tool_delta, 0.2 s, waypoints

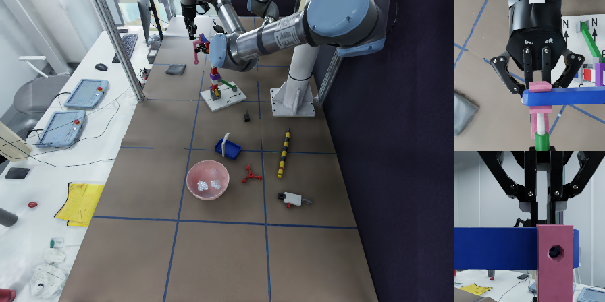R -191 735 1257, -89 -1 -46, -46 -1 89, 12. L -208 652 1247, -5 100 -1, 46 2 -89, 13. Camera 1016, -1 82 58, 100 2 0

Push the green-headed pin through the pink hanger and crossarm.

R500500500500500500488 L498500501500500500487
